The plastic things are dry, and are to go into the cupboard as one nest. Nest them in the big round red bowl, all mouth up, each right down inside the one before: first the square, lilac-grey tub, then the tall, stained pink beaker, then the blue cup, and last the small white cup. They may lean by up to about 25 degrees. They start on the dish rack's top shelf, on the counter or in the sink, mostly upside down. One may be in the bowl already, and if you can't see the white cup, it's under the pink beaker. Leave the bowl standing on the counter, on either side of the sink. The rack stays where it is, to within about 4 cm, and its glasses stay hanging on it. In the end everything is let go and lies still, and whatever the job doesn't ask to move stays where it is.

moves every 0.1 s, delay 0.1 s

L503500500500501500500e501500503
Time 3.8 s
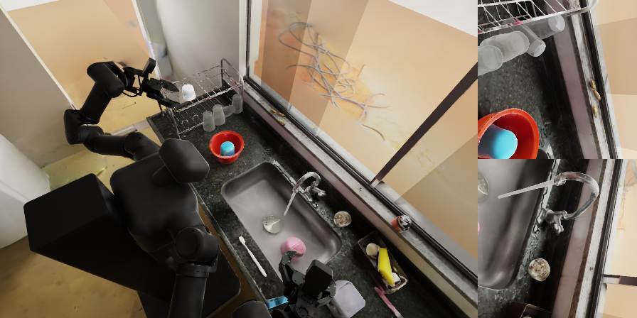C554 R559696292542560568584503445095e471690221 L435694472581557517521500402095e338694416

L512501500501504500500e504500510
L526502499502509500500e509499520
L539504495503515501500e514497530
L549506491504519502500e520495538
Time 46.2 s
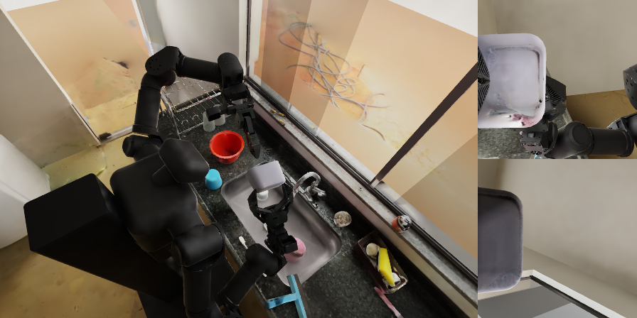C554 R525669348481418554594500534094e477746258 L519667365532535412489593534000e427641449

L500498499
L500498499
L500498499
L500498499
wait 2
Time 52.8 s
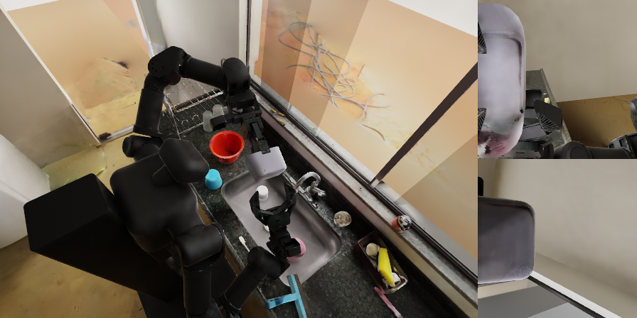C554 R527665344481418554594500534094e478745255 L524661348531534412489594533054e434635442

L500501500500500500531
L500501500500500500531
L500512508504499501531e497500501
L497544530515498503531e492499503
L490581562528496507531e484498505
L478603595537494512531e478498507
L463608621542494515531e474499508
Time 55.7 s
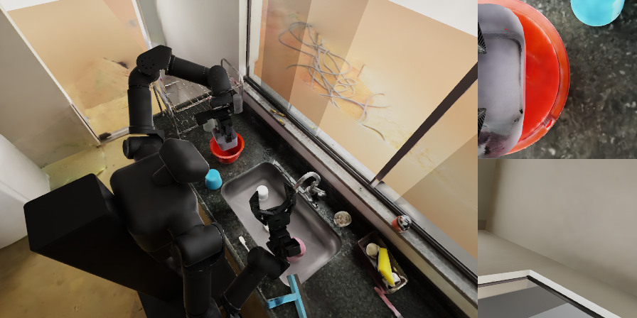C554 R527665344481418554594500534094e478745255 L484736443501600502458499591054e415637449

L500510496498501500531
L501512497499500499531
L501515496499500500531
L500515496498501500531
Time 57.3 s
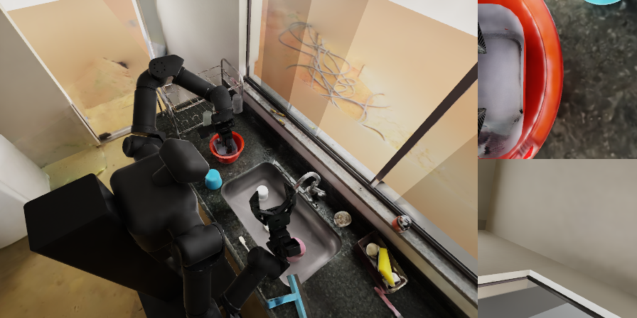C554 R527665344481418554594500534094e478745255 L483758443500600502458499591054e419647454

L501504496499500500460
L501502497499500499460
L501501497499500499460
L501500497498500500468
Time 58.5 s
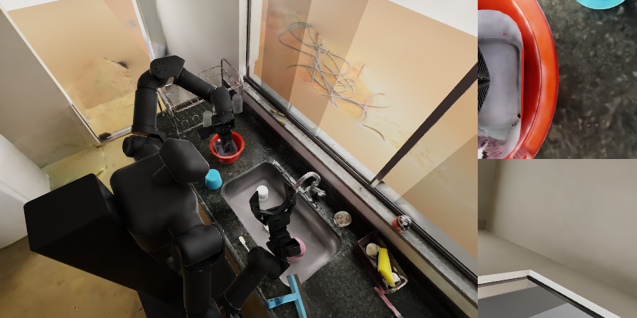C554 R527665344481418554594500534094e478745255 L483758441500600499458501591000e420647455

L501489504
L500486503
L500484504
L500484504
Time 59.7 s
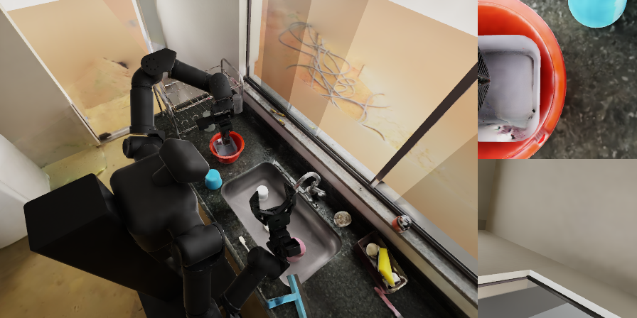C554 R527665344481418554594500534094e478745255 L484742441501600499458501591000e416640451

L499485504
L499485504
L499488504
L500494505
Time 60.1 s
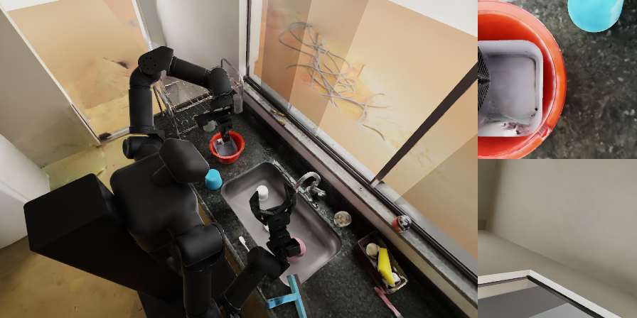C554 R527665344481418554594500534094e478745255 L484737441501600499458501591000e416638449

L499498504
L498500503
L498500503
L498500503
L498500503
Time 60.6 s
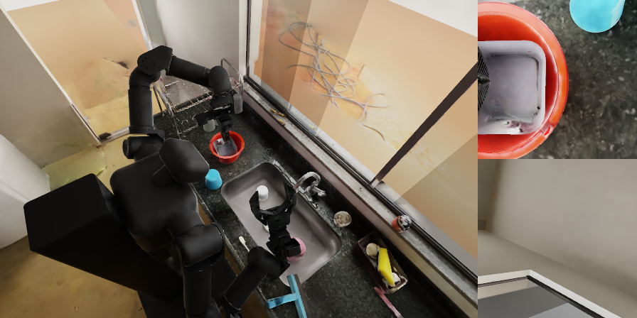C554 R527665344481418554594500534094e478745255 L484736441501600499458501591000e415637449

L499500502
hold
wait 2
R498503504498500499500e501499499
R492511513493499496500e505497496
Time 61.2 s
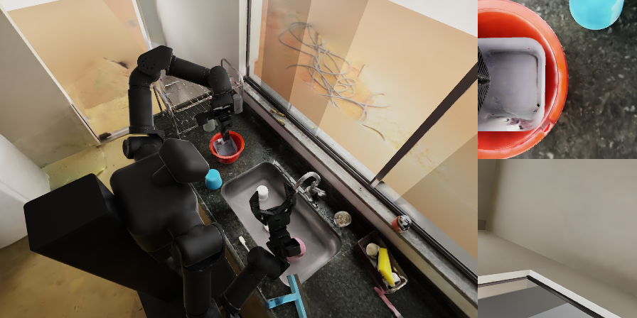C554 R526665344480418554594500534094e478744255 L484736442501600500458500591000e415637449

R486524525486497491500e511493492
R482539534479495487500e518489488
R482554538473494485500e524485486
R484570535469494482500e527481484
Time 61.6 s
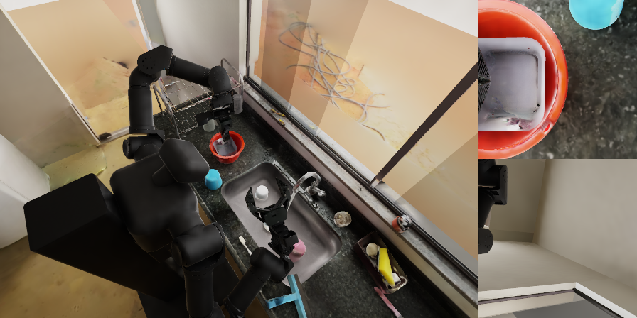C554 R520678356467437571592495539094e483741251 L484736442501600500458500591000e415637449

R491585527465494480500e531477483
R502597515461494481500e533473483
R515603500458496481500e534470484
R530601482457498480500e533467486
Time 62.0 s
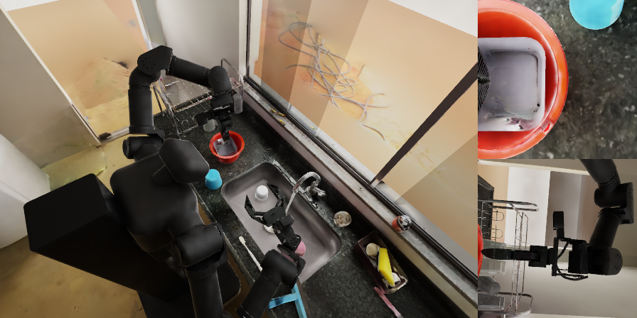C554 R517716365450494586586494550094e495731244 L484736442501600500458500591000e415637449

R544593465458499480500e532464488
R556580451459502481500e531463490
R564564441461505482500e527462492
R567545436464507483500e524463494
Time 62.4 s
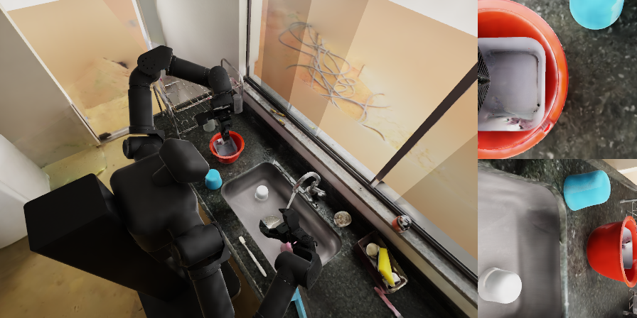C554 R536755349458558570586501551094e507718240 L484736442501600500458500591000e415637449

R566527437469508485500e521466496
R560512443474507486500e517470498
R551503451479507488500e513475499
R537497464485505491500e509481500
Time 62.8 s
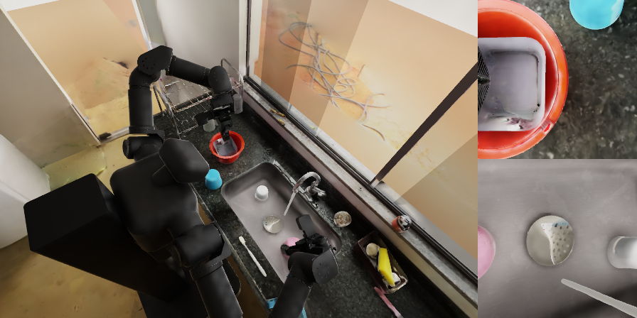C554 R562766324480589541592502540094e515705238 L484736442501600500458500591000e415637449

R522496479492503495500e505489500
R509498492497502498500e502495500
R503500497
R501500499
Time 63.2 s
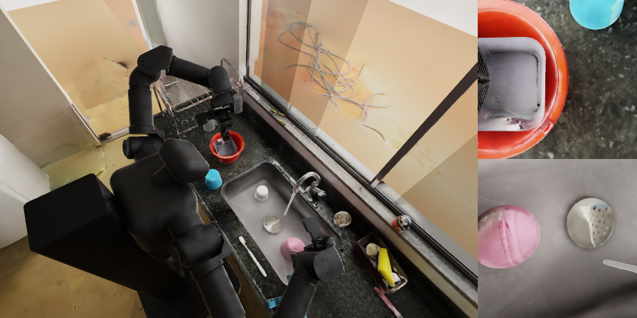C554 R570765317488594532593500536094e517700238 L484736442501600500458500591000e415637449

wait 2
R499505502
R497511504
R495513505
R496513505
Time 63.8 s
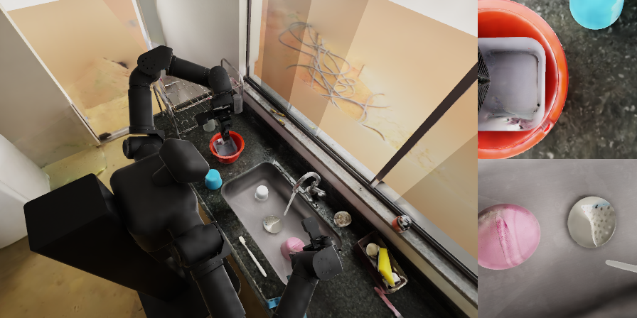C554 R569768318488594531593500536094e517701238 L484736442501600500458500591000e415637449

R497513506
R496513506
R497512505
R498507503
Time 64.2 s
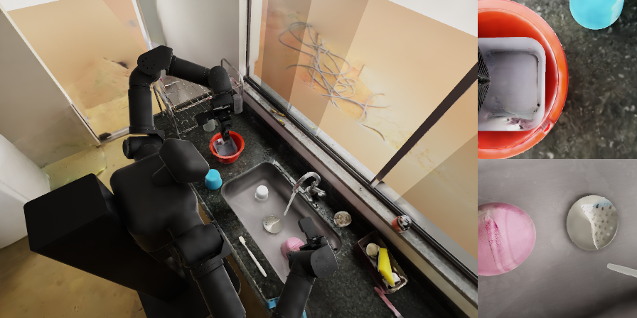C554 R568774319488594531593500536094e517702239 L484736442501600500458500591000e415637449

R499507504
R500511505
R499514505
R499513506
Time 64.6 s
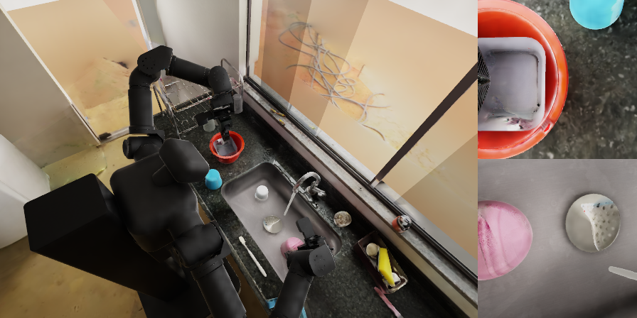C554 R567778321488594531593500536094e517704240 L484736442501600500458500591000e415637449

R499512506
R500508504
R500508504
R500511505
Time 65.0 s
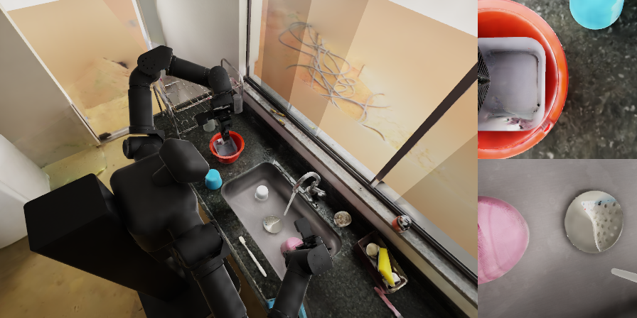C554 R566782322488594531593500536094e517707241 L484736442501600500458500591000e415637449

R499509505
R499505503
R501501502501500500460
R501500501500500500460
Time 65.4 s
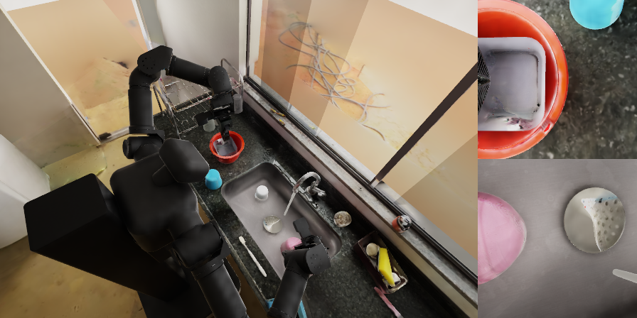C554 R566785324488594531593500536092e517709242 L484736442501600500458500591000e415637449

R500500500500500500460
R500500501500500500460
R499501501500500500460
R499500500500500500460
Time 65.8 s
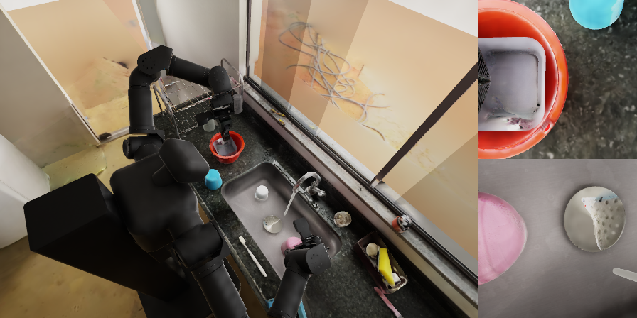C554 R566785324488594531593500536071e517709242 L484736442501600500458500591000e415637449

R499500500500500500460
R500495500
R500489500
R501489500
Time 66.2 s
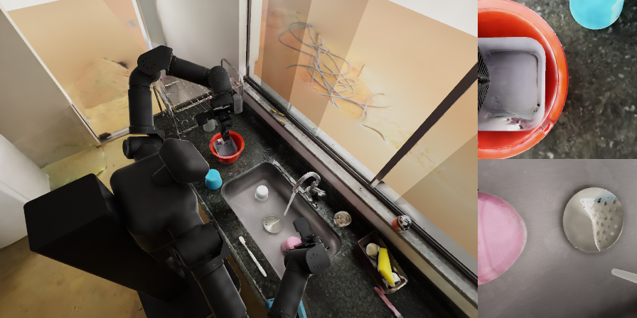C554 R566784324488594532593500536071e518708242 L484736442501600500458500591000e415637449

R501489499
R500486499
R501484500
R500484500
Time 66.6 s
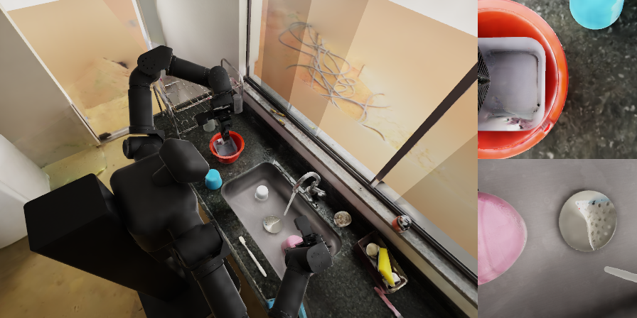C554 R566779324488594532593500536071e518706241 L484736442501600500458500591000e415637449

R500484500
R501484499
R501485499
R501491499
